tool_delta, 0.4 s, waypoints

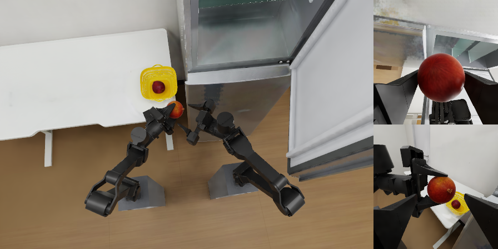R -5 885 338, -86 20 47, 47 -7 88, 86. L -48 901 369, 70 -9 71, -17 -98 5, 66. Camera 1224, 0 95 32, 100 0 0

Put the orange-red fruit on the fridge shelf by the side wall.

R495504552505500499500 L500500500500500500495
